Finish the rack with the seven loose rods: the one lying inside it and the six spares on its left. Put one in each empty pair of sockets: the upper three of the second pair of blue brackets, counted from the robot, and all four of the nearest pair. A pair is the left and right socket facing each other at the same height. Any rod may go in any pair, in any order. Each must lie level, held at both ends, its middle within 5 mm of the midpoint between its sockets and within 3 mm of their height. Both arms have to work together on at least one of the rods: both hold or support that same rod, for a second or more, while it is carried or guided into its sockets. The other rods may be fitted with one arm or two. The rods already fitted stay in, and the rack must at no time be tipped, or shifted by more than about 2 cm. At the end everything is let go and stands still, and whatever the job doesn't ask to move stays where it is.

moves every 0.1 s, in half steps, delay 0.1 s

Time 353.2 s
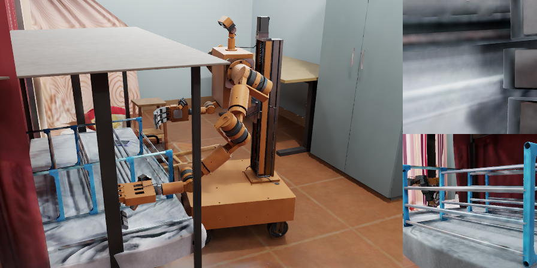C520 R457688863523488403556420523114e579656926 L425724613504597525453524415035e544643632 E500543

L500500502
L499502504
L497504504
L497504504
L499504504
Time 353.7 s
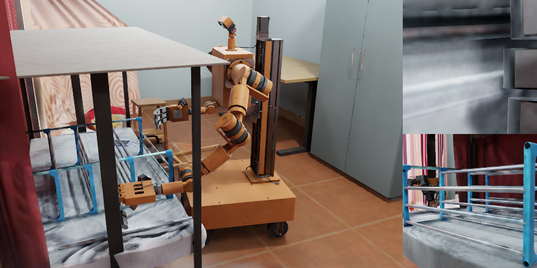C520 R457688863523488403556420523114e579656926 L424725615504597525452524415035e543643633 E500543

L499502504
L499502504
L499504504
L499504504
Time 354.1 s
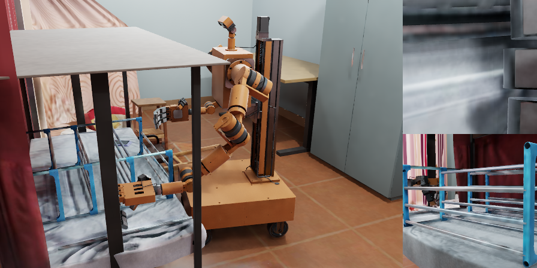C520 R457688863523488403556420523114e579656926 L424725615504597525452524415035e543644633 E500543

L497504504
L497504504
L499504504
L499502504
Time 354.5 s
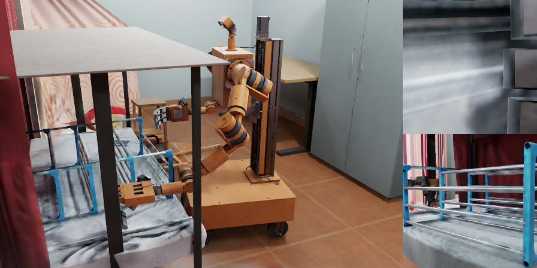C520 R457688863523488403556420523114e579656926 L423726616504597525452524415035e543644634 E500543

L499502504
L499504504
L499504504
L497504504
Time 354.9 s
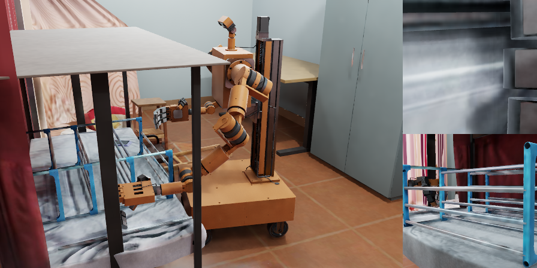C520 R457688863523488403556420523114e579656926 L423726617504597525452524415035e542645634 E500543

L497504504
L499502504
L499502504
L499502504
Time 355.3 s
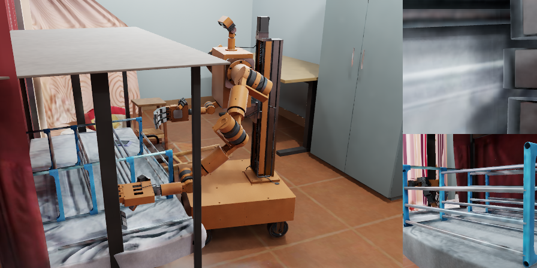C520 R457688863523488403556420523114e579656926 L423727617504597525452524415035e542645634 E500543

L499504504
L498504502
L497504504
L499502504
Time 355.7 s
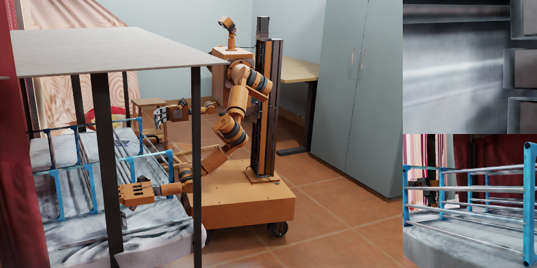C520 R457688863523488403556420523114e579656926 L423728618504597525452524415035e542646635 E500543

L500504502
L500504500
L500504500
L500504500
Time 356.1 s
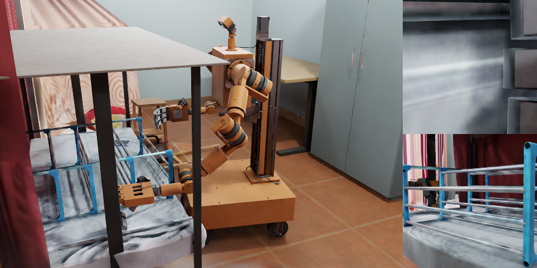C520 R457688863523488403556420523114e579656926 L422728618504597525452524415035e541646636 E500543

L500506502
L500506502
L500504500
L500504500
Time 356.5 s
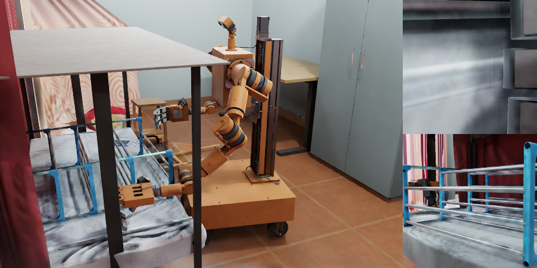C520 R457688863523488403556420523114e579656926 L422729618504597525452524415035e541647636 E500543

L500506502
L500506502
L500504500
L500504500
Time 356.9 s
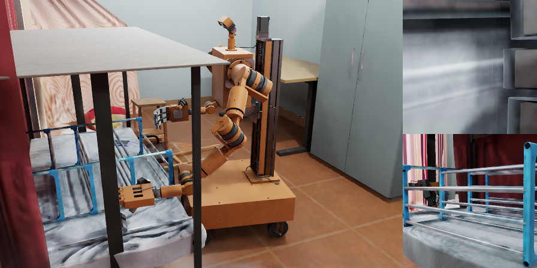C520 R457688863523488403556420523114e579656926 L422730618504597525452524415035e540648637 E500543

L500504500
L500506500
L502506500
L500506502
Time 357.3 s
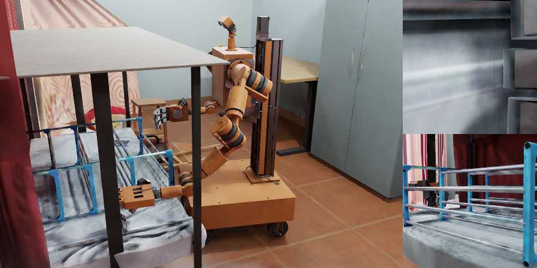C520 R457688863523488403556420523114e579656926 L422731618503597525452523415035e540648638 E500543

L500504502
L500500500
L500500500
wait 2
L511500504
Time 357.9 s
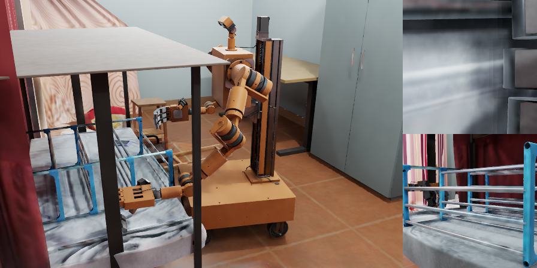C520 R457688863523488403556420523114e579656926 L422731618503597524452523415035e540649638 E500543

L522502510
L526504511
L527502509
L526502511
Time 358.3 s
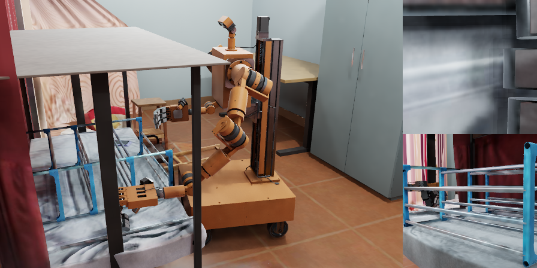C520 R457688863523488403556420523114e579656926 L426732620503597524452523415035e543648636 E500543

L527504509
L527502509
L523502508
L523502508
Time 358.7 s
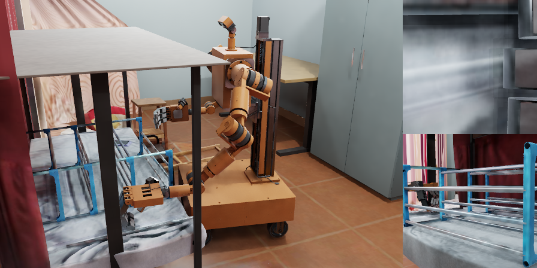C520 R457688863523488403556420523114e579656926 L431732622503597524452523415035e548647634 E500543

L525502509
L527502509
L528502511
L529502509
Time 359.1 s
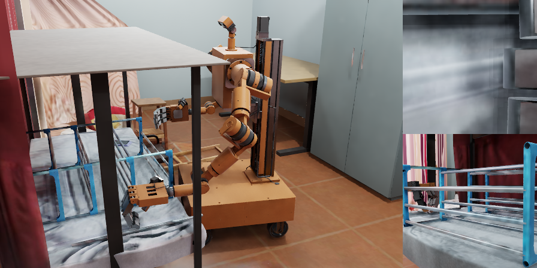C520 R457688863523488403556420523114e579656926 L436732624503597524452522415035e551645632 E500543

L527502509
L526502511
L523502508
L523502508
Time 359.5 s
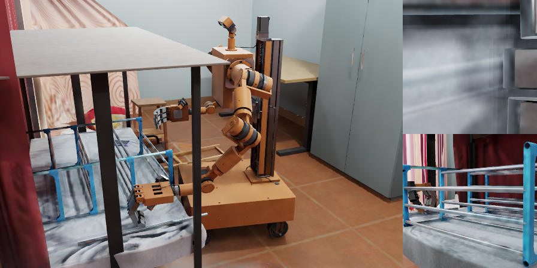C520 R457688863523488403556420523114e579656926 L442732627503597524452522415035e555644631 E500543

L525502509
L527502509
L527502509
L526502511
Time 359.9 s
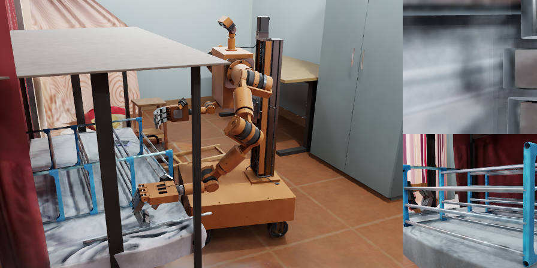C520 R457688863523488403556420523114e579656926 L447732629503597524452523415035e557642629 E500543

L526500511
L527502509
L523502508
L523502508
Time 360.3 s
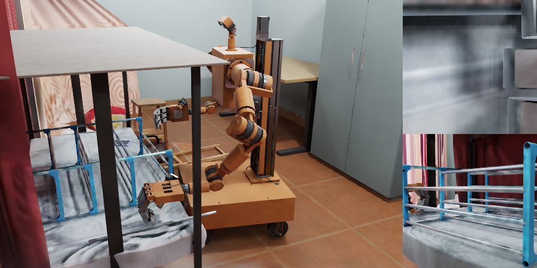C520 R457688863523488403556420523114e579656926 L452732631503597524452523415035e560641628 E500543

L527502509
L526502511
L526502511
L527502509
